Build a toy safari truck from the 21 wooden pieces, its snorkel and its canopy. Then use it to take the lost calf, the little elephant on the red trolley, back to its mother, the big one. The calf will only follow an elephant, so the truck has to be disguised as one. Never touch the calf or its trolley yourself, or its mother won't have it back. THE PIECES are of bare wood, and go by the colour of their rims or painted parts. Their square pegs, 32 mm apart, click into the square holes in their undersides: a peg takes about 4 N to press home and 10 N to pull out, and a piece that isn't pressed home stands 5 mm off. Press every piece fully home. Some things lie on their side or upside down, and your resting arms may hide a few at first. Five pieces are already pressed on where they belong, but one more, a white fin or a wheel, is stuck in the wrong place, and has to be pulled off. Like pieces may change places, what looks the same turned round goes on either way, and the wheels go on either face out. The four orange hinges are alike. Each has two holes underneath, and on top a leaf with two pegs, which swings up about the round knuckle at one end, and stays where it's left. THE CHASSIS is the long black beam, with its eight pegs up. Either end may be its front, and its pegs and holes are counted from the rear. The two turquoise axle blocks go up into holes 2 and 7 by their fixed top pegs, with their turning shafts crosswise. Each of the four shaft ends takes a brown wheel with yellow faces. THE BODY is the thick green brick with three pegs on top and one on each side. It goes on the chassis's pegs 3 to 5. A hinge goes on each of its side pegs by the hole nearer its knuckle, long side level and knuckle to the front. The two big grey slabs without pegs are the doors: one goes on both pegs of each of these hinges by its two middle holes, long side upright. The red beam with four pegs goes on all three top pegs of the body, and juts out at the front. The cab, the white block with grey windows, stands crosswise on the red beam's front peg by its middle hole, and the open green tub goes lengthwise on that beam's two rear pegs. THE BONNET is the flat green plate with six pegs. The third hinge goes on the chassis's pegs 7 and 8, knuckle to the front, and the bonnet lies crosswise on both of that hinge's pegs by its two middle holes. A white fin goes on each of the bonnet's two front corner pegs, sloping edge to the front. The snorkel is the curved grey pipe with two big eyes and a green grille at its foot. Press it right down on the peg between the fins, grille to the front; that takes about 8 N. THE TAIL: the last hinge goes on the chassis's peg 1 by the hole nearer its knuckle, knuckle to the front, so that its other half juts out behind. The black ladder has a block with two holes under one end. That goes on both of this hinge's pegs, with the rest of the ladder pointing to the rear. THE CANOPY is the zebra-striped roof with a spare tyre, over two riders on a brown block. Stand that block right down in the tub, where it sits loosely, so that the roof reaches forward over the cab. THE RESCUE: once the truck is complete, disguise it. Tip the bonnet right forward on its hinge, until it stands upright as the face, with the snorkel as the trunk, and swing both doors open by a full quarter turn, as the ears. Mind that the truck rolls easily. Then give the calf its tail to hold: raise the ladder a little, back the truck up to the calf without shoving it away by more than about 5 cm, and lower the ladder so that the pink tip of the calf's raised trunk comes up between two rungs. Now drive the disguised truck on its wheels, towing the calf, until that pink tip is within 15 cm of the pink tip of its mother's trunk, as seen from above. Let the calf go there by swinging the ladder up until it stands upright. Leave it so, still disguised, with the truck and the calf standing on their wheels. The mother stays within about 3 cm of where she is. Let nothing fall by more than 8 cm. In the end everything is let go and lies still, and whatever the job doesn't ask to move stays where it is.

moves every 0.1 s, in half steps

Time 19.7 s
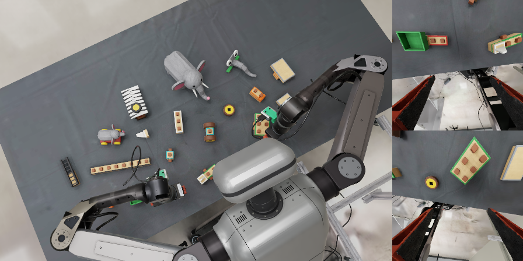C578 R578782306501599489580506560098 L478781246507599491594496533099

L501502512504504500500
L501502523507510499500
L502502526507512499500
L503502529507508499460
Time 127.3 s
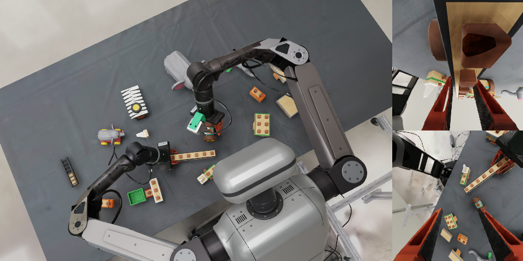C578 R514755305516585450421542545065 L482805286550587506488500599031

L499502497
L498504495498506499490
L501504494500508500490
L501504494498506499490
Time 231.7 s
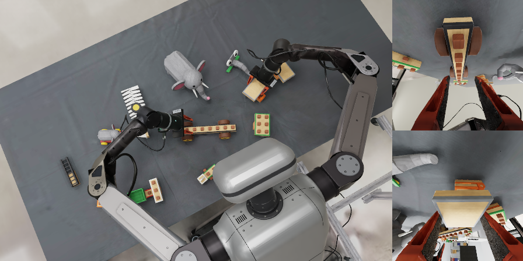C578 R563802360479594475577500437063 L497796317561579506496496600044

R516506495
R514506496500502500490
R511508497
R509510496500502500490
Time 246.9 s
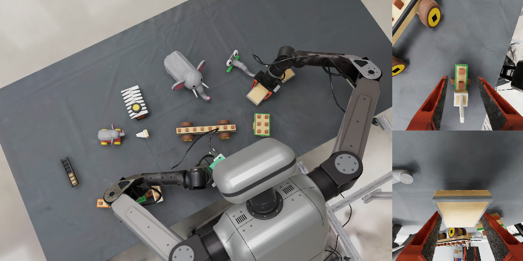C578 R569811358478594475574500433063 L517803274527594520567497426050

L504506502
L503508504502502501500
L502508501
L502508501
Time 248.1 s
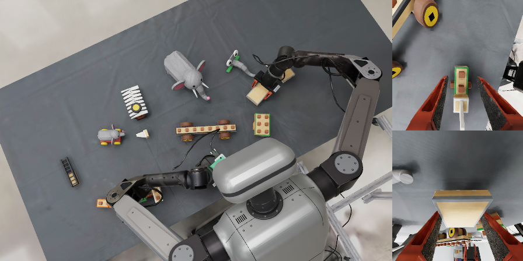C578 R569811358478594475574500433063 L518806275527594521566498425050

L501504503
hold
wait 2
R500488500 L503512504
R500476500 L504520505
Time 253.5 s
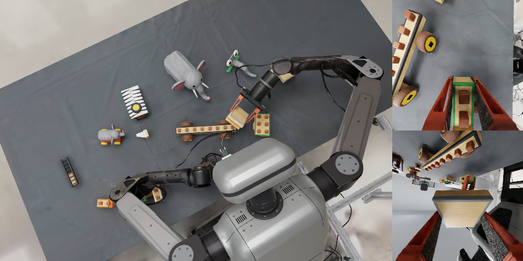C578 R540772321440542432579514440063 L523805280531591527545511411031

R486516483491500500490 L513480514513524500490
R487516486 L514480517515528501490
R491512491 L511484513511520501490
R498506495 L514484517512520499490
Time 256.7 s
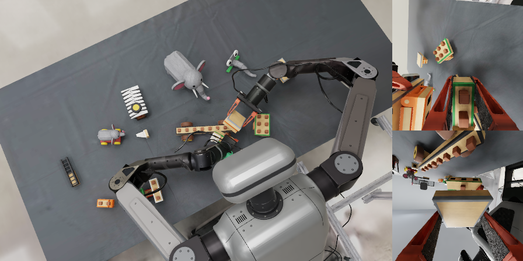C578 R538775319440539430579513440063 L538793299554577535458560432031

L504496505504506500490
L502496505504506500490
L504496505504506500490
L503496506506506501490
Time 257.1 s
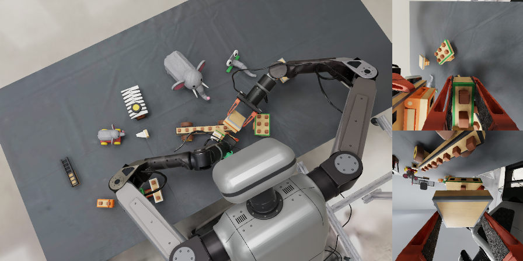C578 R538775319440539430579513440063 L539793300555576535455562436031

L504496505504506500490
L505496503505508498490
L504496505509512500490
L504498505511514501490
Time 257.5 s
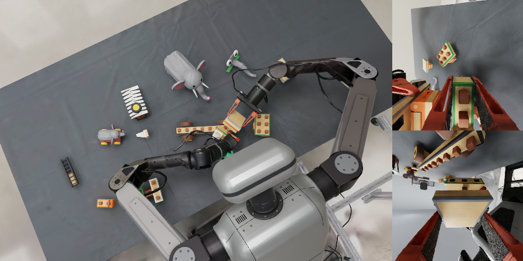C578 R538775319440539430579513440063 L540792301557574535450565443031

L503500504507508499490
hold
hold
hold
hold
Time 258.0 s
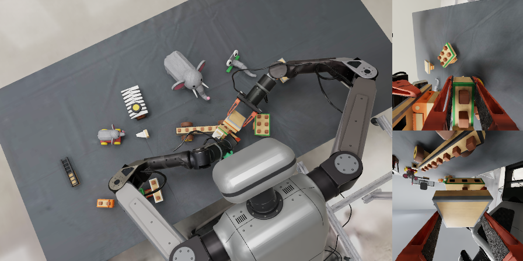C578 R538775319440539430579513440063 L540792301558574535449566445031

R497502501
R496504500
R496504500497500501490
R496506500
R496506500
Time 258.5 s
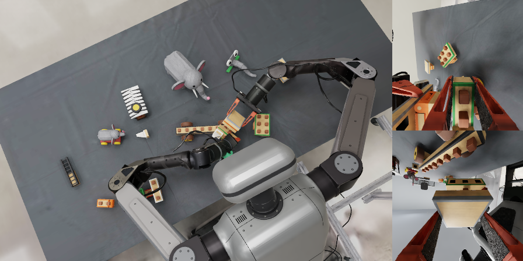C578 R537776319440538430578511439063 L540792301558574535449566445031

R496504500
hold
R496502498497498501490
R497504496
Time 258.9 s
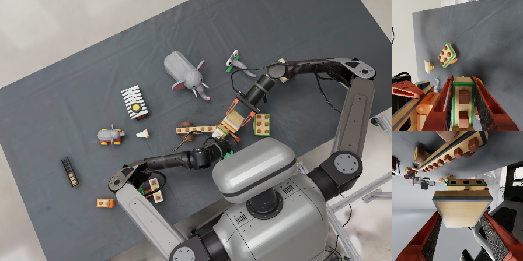C578 R537776319440538430578511439063 L540792301558574535449566445031

R497504496
R498504495
R497504496
R497502496
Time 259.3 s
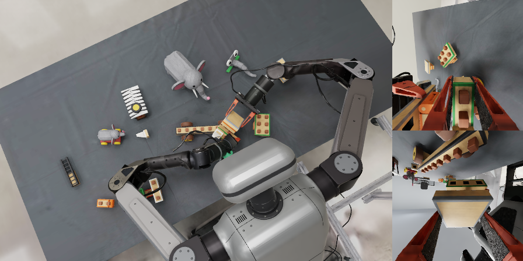C578 R536777318440537429578511439063 L540792301558574535449566445031

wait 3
R499502497
R496504498
R496504498503498499490
R496504500
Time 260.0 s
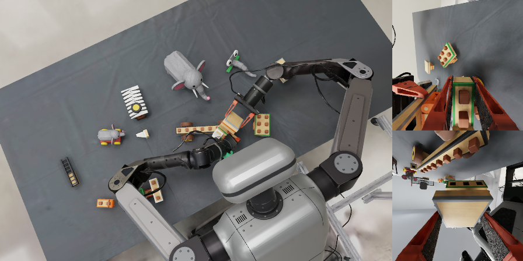C578 R536778318441538429579511440063 L540792301558574535449566445031

R496502498
R496502498
R496504498
R496504498
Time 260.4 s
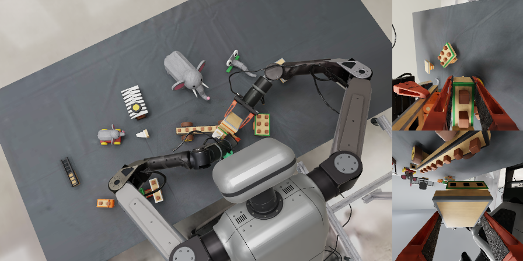C578 R535778318441538429579512440063 L540792301558574535449566445031

R496504498
R496504498
R498502499
hold
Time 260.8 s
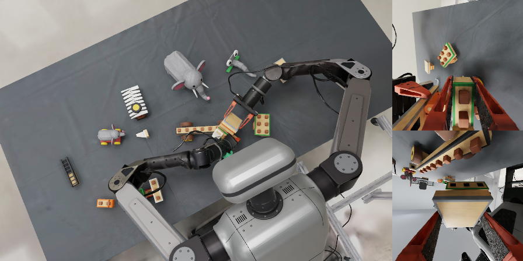C578 R535778317441538429579512440063 L540792301558574535449566445031

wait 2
R496506498
R494510494497498501490
R487516491
R485520490496496503490
R488516489
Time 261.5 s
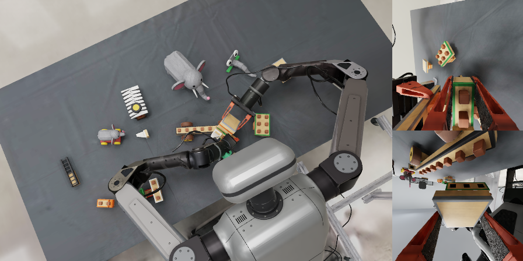C578 R533781317441536428580511441063 L539793301557575534449565443031

R487516486495496502490 L504494502
R488516484496496503490 L506492501
R485518481496494503490 L508492502
R486518483496494503490 L508492502
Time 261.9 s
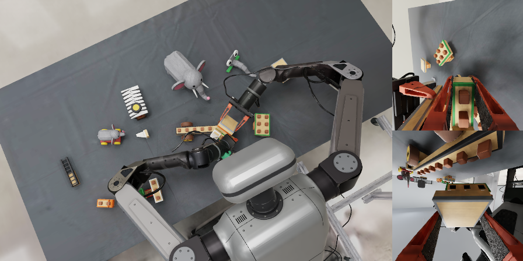C578 R532782316442534426580511442063 L538794301556576534449564442031

R488518484496496503490 L512488504
R491514484 L514486503505504496490
R495510484 L516484504506504497490
R501500489501500498490 L517482507507504495490
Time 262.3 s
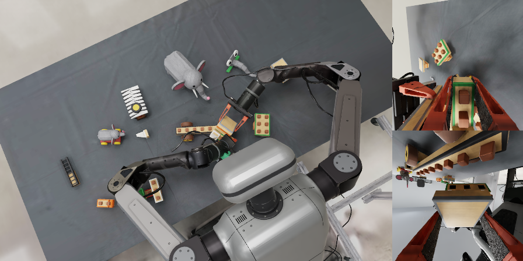C578 R531783316442533426581511442063 L537795300555576533449562441031

R509492496504502497490 L517482507507504495490
R514486503508502498490 L517482507507504495490
R517480507508504498490 L513486505505504498490
R513484505507502499490 L507490504
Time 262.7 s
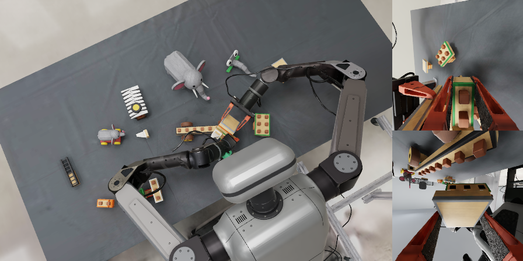C578 R533781316441537428579510440063 L539793301558574534449565443031

R507492504 L504494502
hold
hold
hold
R503500499503500499516
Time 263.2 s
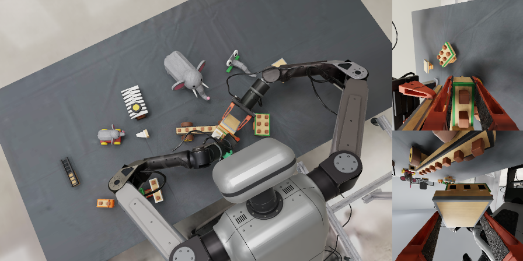C578 R534781316441537429579511440064 L540793301558574534449566444031

R503500499500500500516
R501498498500500500512
hold
hold
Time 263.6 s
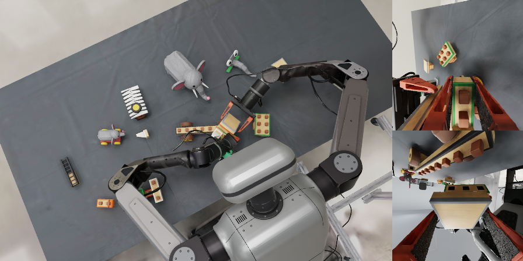C578 R534781316441538429579511440077 L540792302557574535449565444031

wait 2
R507494508
R513488518
R518486526
R512492520
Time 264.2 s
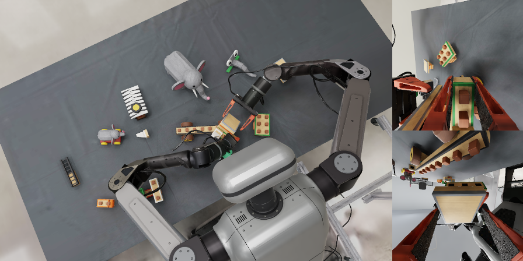C578 R535779317441538428580511440077 L540792302557574534449565444031

R514494521505498503500
R517492523513494505500
R521490529518494505500
R515492524512496504500
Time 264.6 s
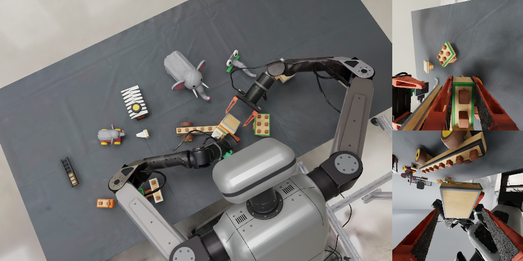C578 R539778321443541429581518444077 L540792301558574534449565444031

R515496524514496503506
R517500523518492505506
R522496527522492505500
R516496525518494505500
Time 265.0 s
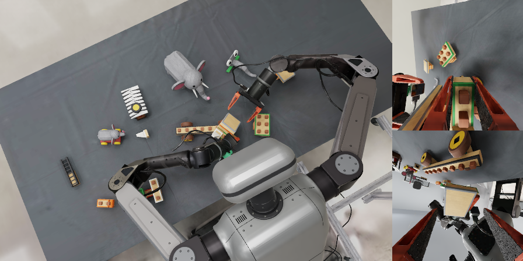C578 R542777325444547432583526451083 L540792301558574534449565444031

R518496526516494504500
R520500527517494502500
R522500530519494503500
R522498530519494503500
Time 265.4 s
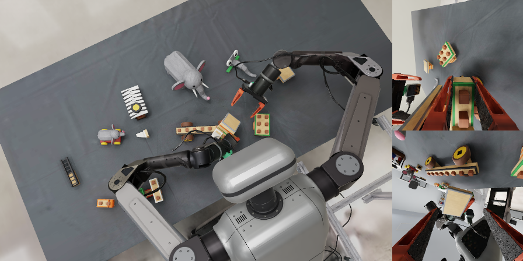C578 R545777329447554435585534459083 L540792301558574534449565444031

R515498522512498502500
R515500524512498502500
R519502524515494501500
R523500528516494500500
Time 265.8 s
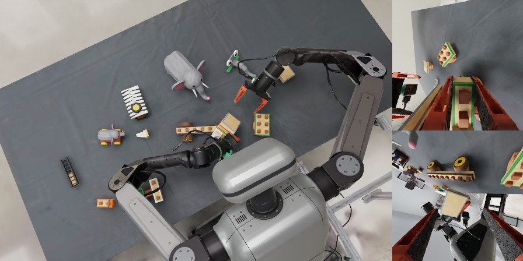C578 R548778333448559438585538465083 L540792301558574534449565444031

R522500530515494501500
R521500529515496501500
R519502528515496501500
R522502527515494501500
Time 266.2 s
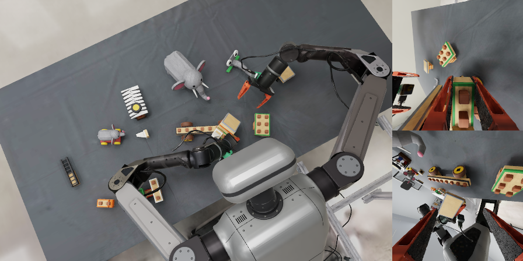C578 R551778337449564442586542472083 L540792301558574534449565444031

R523502528514496499500
R522502530514496499500
R522500530515494501500
R517500523512496499500
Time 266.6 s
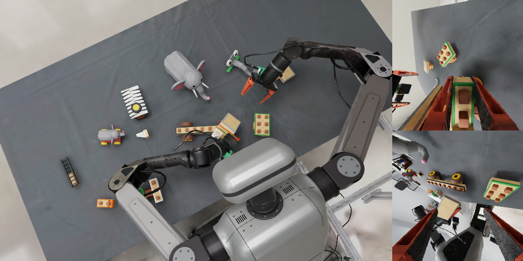C578 R555779342452570447587545480083 L540792301558574534449565444031

R518502521510498498500
R519502524512496499500
R523502528513494498500
R523502528513494498500
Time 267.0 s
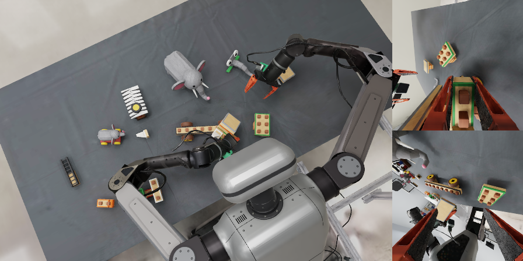C578 R559779346454574451588546487083 L540792301558574534449565444031

R521502529513496498500
R520502527513496498500
R522502527513496498500
R523504526513494498500
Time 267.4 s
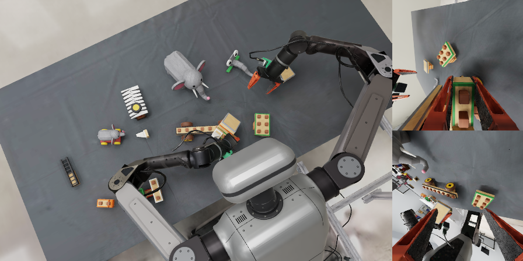C578 R562780351457579456589546494083 L540792301558574534449565444031

R523504528511494497500
R523504528511496497500
R523504528511496497500
R524504527511494497500
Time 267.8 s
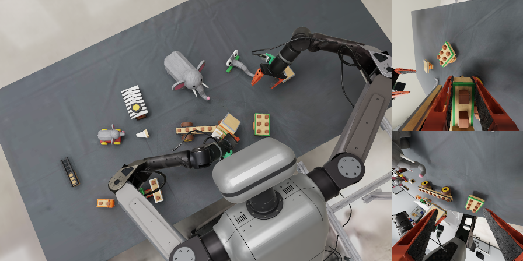C578 R566781355460583460590544501083 L540792301558574534449565444031

R516502520508496498500
R516502520508496498500
R520504522509494496500
R523504526510496494500
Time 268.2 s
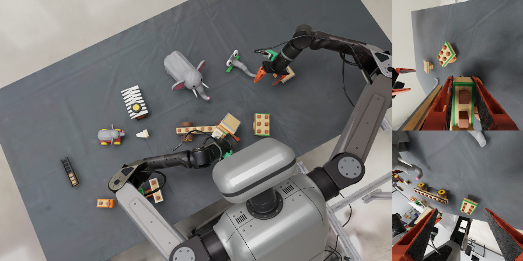C578 R569782358463585463590542507083 L540792301558574534449565444031

R523504526509496496500
R523504526509494496500
R526506528510494494500
R519504524509496496500
